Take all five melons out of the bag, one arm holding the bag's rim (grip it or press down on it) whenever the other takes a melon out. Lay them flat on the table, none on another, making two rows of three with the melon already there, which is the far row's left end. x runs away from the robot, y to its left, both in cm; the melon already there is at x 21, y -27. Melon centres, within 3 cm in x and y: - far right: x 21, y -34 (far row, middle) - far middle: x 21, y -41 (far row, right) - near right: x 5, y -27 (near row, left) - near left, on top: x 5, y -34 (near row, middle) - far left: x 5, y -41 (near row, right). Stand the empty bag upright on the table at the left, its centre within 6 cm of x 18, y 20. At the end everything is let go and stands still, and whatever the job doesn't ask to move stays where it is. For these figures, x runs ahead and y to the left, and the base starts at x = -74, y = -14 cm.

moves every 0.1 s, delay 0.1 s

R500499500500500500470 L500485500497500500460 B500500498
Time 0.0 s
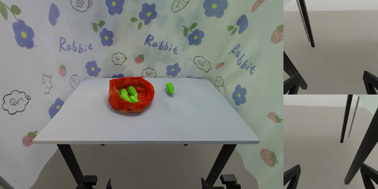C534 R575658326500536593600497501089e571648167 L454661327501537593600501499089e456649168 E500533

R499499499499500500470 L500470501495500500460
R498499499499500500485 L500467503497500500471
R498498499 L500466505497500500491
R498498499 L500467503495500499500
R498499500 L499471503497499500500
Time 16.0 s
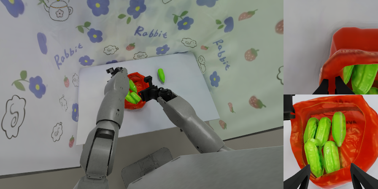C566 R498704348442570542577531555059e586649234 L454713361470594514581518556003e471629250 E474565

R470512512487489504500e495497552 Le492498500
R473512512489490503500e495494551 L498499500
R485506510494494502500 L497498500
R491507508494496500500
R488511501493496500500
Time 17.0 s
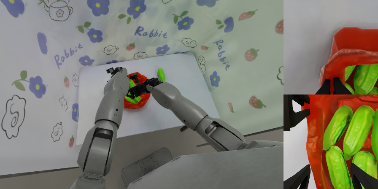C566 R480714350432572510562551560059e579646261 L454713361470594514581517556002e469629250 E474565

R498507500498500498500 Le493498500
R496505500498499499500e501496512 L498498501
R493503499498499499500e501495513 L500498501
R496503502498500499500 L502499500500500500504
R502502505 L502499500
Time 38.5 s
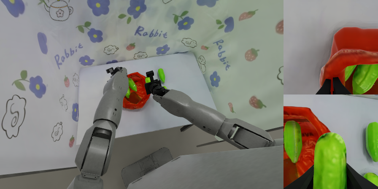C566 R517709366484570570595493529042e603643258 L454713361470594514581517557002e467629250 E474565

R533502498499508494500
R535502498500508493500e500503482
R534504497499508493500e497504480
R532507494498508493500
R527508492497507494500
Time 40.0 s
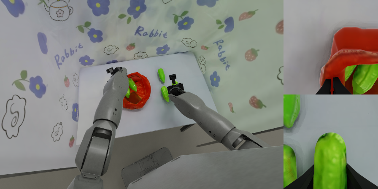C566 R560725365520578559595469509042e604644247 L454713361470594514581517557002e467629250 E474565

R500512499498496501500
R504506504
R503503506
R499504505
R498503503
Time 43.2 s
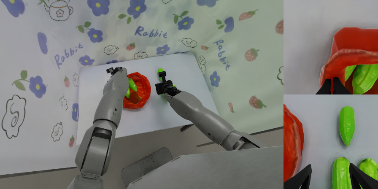C566 R530710367484573566596498526056e602645246 L454713361470594514581517557002e467629250 E474565

R466495510500494511500
R465498509499494511500
R466499509498495511500
R466501510498495510500
R465501511498494510500
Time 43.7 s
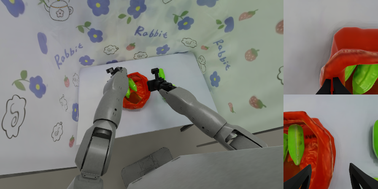C566 R512710371463570561592517537056e596645254 L454713361470594514581517557002e467629250 E474565

R466504510497494509500
R467505511497494509500
R467507511496494508500
R470509510496495507500
R481504508498498505500
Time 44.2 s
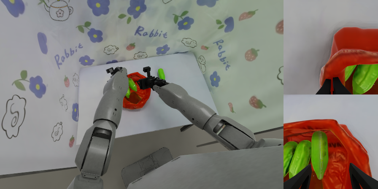C566 R496715375446567551583532545056e587645263 L454713361470594514581517557002e467629250 E474565

R485505507498498503500
R486508505497497502500
R487511504496498501500e482497509
R487505504497499502500e484498507
R490501502
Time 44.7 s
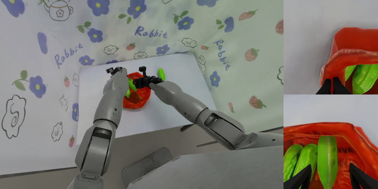C566 R489719377442567546580538547056e580644269 L454713361470594514581517557002e467629250 E474565

R495503502499499501500
R497505501
R498506502499499499500
R495504501498499500500
R494503502
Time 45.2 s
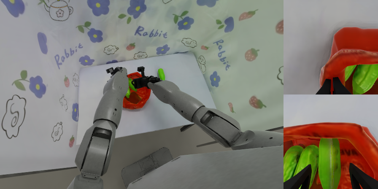C566 R487722377441568544579539547056e577643271 L454713361470594514581517557002e467629250 E474565

R495504502498499500500
R496502500
hold
hold
hold
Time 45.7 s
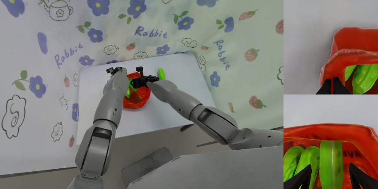C566 R486723378440568542579540547056e573642273 L454713361470594514581517557002e467629250 E474565

hold
R496505502
R492511503500501500500
R492507504
R490505502
R493507502
R495508502
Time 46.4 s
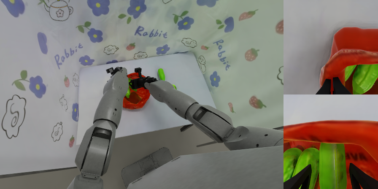C566 R482728379441568543579540546056e569641275 L454713361470594514581517557002e467629250 E474565

R496505501
R496504501
R496504502
R497504502
R496503501
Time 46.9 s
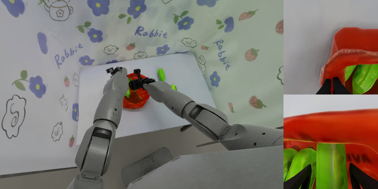C566 R481732379441569542579540546056e565640277 L454713361470594514581517557002e467629250 E474565

R496503501
R498502501501500500494
R499500500500500500494
R500500499500500500488
R500500500500500500488
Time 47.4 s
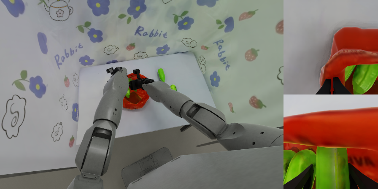C566 R480732379441568543579540546045e563640277 L454713361470594514581517557002e467629250 E474565

R500500500500500500488
R500500499500500500488
R500499500500500500494
R503494493501501499494
R506488487501501498494
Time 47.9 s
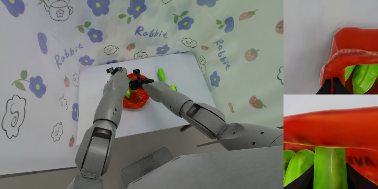C566 R480731379442568544580538546043e565641275 L454713361470594514581517557002e467629250 E474565

R511482479504503495504
R522483477506505490500
R524481477508506489500
R524479479509507488500
R521474484509507488500
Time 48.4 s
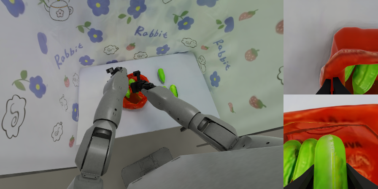C566 R487721370458571557589519541043e575646262 L454713361470594514581517557002e467629250 E474565

R519472488508506489500
R517472494505504493500
R514473498503502496500
R511483502502501498500
R506493502e501500495
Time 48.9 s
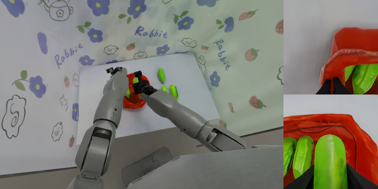C566 R493709367471570565593505536043e581647254 L454713361470594514581517557002e467629250 E474565

R503499500e499500496
R502501498
R500501497
hold
hold
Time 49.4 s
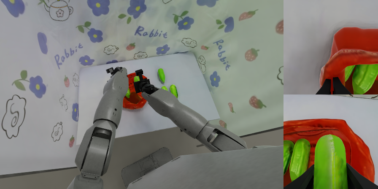C566 R495709368471570566593504536043e582648253 L454713361470594514581517557002e467629250 E474565

hold
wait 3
R511499507501501500500
R522499514
R532499520501501501500
R538499525502502501500
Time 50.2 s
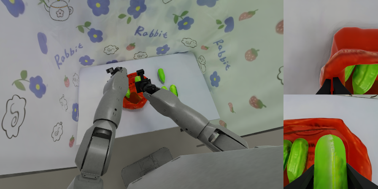C566 R499709370470569566593505536043e584647254 L454713361470594514581517557002e467629250 E474565

R538499524
R534501520500502501500
R534502520499502502500
R535502521500503502500
R536502522500503502500
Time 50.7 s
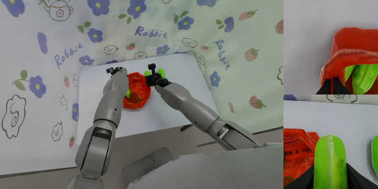C566 R516709381470567567594508533043e592645258 L454713361470594514581517557002e467629250 E474565

R535502521499503503500
R535503521498503503500e506496506
R535502523499504503500e504496507
R532504521498504503500
R530506519497503503500
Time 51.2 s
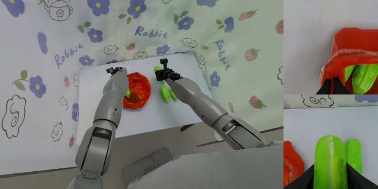C566 R532712390470568567595515528043e596644262 L454713361470594514581517557002e467629250 E474565

R531505522498504503500
R533503526498505503500
R531507524498504503500
R529511523497504503500
R526516520497504503500
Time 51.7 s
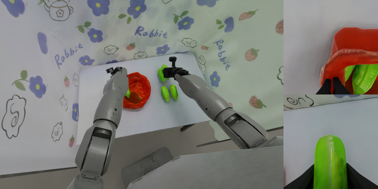C566 R547718399470570565595522521043e597642267 L454713361470594514581517557002e467629250 E474565

R522516518497504502500
R514511513498502502500
R507510510499501501500
R505510508499501501500
R504510507
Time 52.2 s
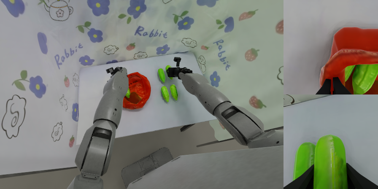C566 R554726403470572563595526516043e594640274 L454713361470594514581517557002e467629250 E474565

R501507505
R498506503
R497505502
R498503503
R499503503
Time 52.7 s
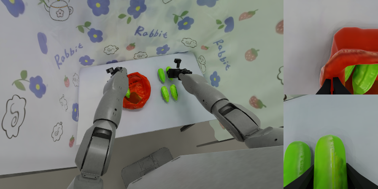C566 R555731404470572562595527515043e592639277 L454713361470594514581517557002e467629250 E474565

R499503504
R498503503
R497500503500500500517
R498498503500500500517
R498497503500500500511
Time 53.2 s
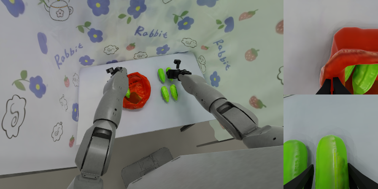C566 R555733404470572563595527515054e590639278 L454713361470594514581517557002e467629250 E474565

R499498502
R499498502
R499498502
R499498501
hold
hold
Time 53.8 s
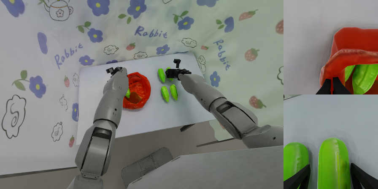C566 R554732405470572563595527515059e591639278 L454713361470594514581517557002e467629250 E474565

hold
R505487500
R510476499
R508466496505500502500
R509467492507500502500
R495476482505499503500
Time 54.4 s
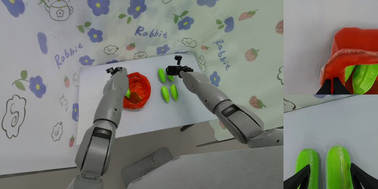C565 R557721406467569565594528518059e600640274 L457713360470594513580517558002e472629249 E474565

R484481478503498503500
R475484478502498504494
R471487479502498504494
R470491479501498504500
R470492479500498504500
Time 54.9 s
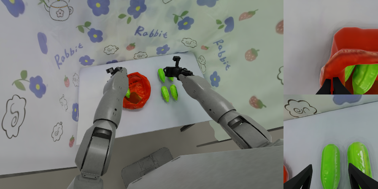C565 R546712396461563568592532524053e604643263 L457713360470594513580517558002e472629249 E474565

R470494479500498504500
R468496479500498503500
R468498479499498503500e485506484
R467498479499498503500e484506485
R466500479498498503500
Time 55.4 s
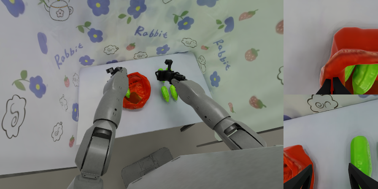C565 R530709387455561566589537527053e599645257 L457713360470594513580517558002e472629249 E474565

R468500481499498503500
R470500482499499502500
R469501482498499502500
R466503482498498502500
R467503483498498502500
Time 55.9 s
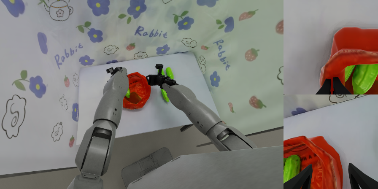C565 R514711377451561562587541529053e592647253 L457713360470594513580517558002e472629249 E474565

R467503484497498502500
R468503487497498502500
R467505488497498501500
R467506488497498501500
R466508488497498501500
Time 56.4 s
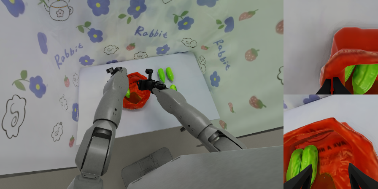C565 R497714369447563557584544530053e583648251 L457713360470594513580517558002e472629249 E474565

R469509489496499501500e475499500
R481505494e481499499
R483505496497499500500
R486508498
R487508500498500499500
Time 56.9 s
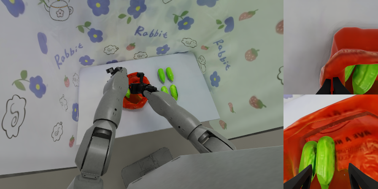C565 R486719365446566552584546530053e575648251 L457713360470594513580517558002e472629249 E474565

R487505498498500500500
R490502498
R494503500498500500500
R497505501
R496505502498500500500
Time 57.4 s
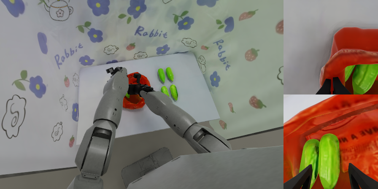C565 R482722364446568550584546528053e571648253 L457713360470594513580517558002e472629249 E474565

R495504501498500500500
R494503500
R494503500498499499500
R496503500
R498500502
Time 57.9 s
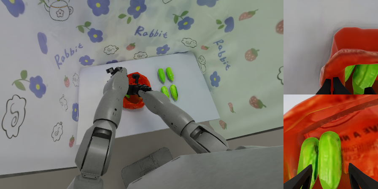C565 R480724364446570547584546528053e568647255 L457713360470594513580517558002e472629249 E474565

R500498502
hold
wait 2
R496505502
R492510504
R492506504
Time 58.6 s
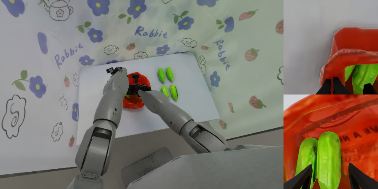C565 R479727365447570547585546527053e566646257 L457713360470594513580517558002e472629249 E474565

R491504504
R492506504
R494508503
R495504502
R495503502
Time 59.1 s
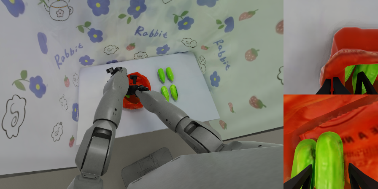C565 R476730366446570547584546527053e562645260 L457713360470594513580517558002e472629249 E474565

R495503502
R496503501
R495503501
R496503502e500497508
R497501501500500500494e502497507
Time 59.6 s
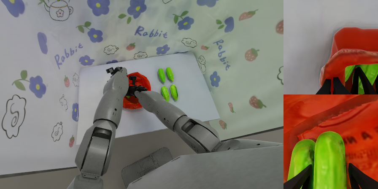C565 R474733366446570547584546528053e560644262 L457713360470594513580517558002e472629249 E474565

R500498503500500500494
R503499502500500500488
R503500502500500500488
R502500501500500500488
R502500501500500500488
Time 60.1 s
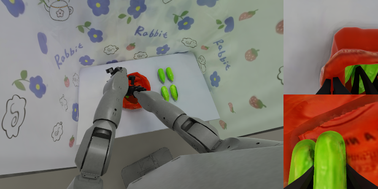C565 R473732366446570547584546528041e561644264 L457713359470594513580518558002e472629249 E474565

R502500501500500500494
R502500501500500500494
R501499501500500500494
R507495500501500499504
R513490498501501498500
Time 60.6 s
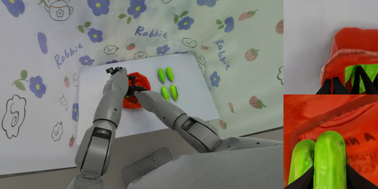C565 R473732367446570547584546528041e563644263 L457713360470594513580517558002e472629249 E474565

R521484498504501496500
R526486494505500493500
R529485493507500490500
R529483495508501488500
R524480495509500488500
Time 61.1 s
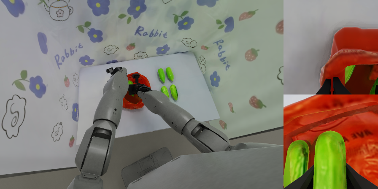C565 R486724367458572556591530530041e572647257 L457713360470594513580517558002e472629249 E474565

R522478496509500487500
R521476498508500488500
R520474499508500490500
R515474499506500493500
R511477498503500496500
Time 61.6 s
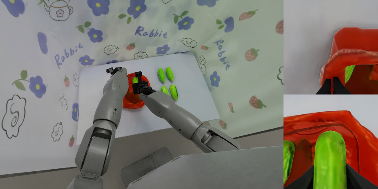C565 R496712367473570566595507532041e580648252 L457713360470594513580517558002e472629249 E474565

R505486498
R501494499
hold
hold
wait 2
R513500505
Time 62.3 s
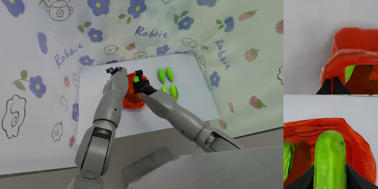C565 R497709366473570566594506532041e584648251 L457713360470594513580517558002e472629249 E474565

R524499512501500500500
R534499518
R537498519501501501500
R534498518
R532498517501501502500
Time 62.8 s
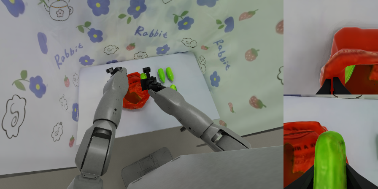C565 R512709374473569567595506532041e591647253 L457713360470594513580517558002e472629249 E474565

R531499516500501503500
R533500517
R534501517499501502500
R535501517499502503500e512496504
R534500517499502503500e511496504
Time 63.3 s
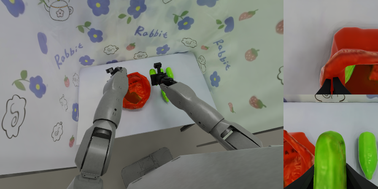C565 R528708383471568567595511530041e599645257 L457713360470594513580517558002e472629249 E474565

R532502516499502503500
R531503515498501503500
R533503517498502503500
R535502519498502503500
R533502519498502503500
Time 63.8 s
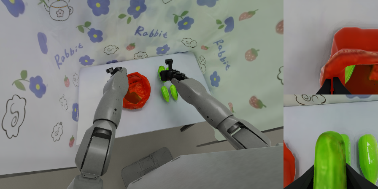C565 R544711390469569565595517527041e605643260 L457713360470594513580517558002e472629249 E474565

R532501520498502503500
R531501521498502504500
R531503521498502504500
R532505520498502504500
R530508519497502504500
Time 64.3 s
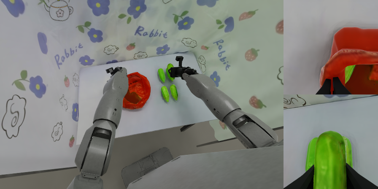C565 R560715398467570563594524523041e609640267 L457713360470594513580517558002e472629249 E474565

R530509520497503504500
R526513519497503503500
R520514517497502503500
R512509513498501502500
R505508509
